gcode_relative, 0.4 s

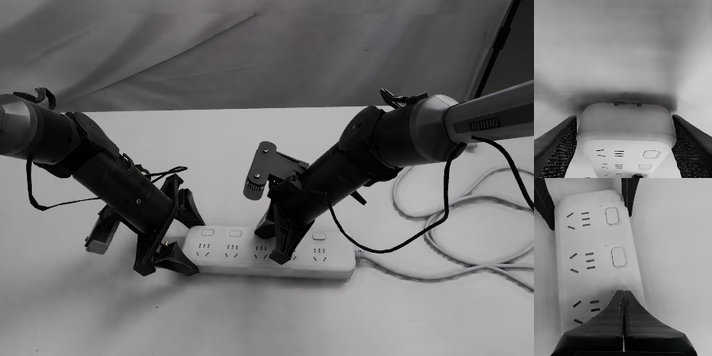R 353 14 41, 12 57 -81, 98 -21 0, 0. L 339 121 21, -2 -52 -86, 100 -2 -2, 73. Camera 10 -8 465, 73 3 -68, 2 -100 -2

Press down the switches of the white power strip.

T1 G91 G1 X3.1 Y-0.6 Z31.6 A0.1 B0.0 C0.2 S0.0
T2 G91 G1 X0.0 Y0.0 Z0.0 A0.0 B0.0 C0.0 S32.2
